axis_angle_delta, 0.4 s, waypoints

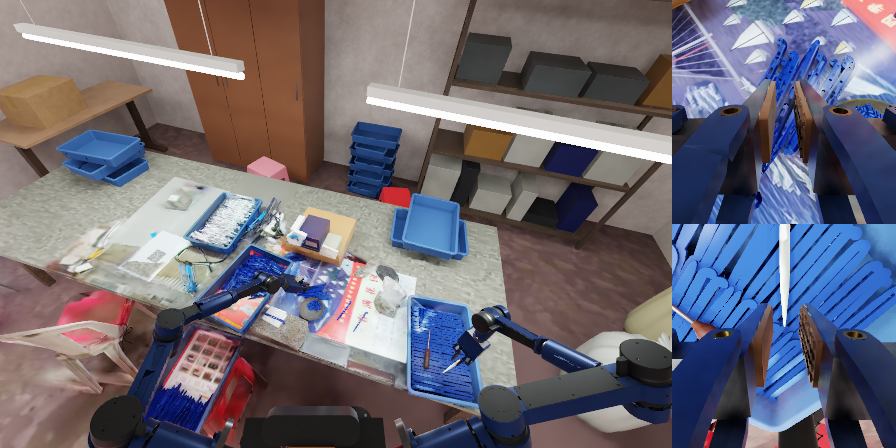R 317 -541 127, -7 12 -99, -87 -49 0, 17. L 679 71 78, 38 -54 -75, -82 -57 0, 12. Camera -105 -18 1298, 71 -3 -71, -1 -100 3

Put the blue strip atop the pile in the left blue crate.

right position: 0.0 0.0 0.0; rotation: 0.48 -0.62 0.62 0.1; gripper: 1.7
left position: 4.9 11.6 3.3; rotation: 0.08 0.06 1.00 7.2; gripper: 0.9
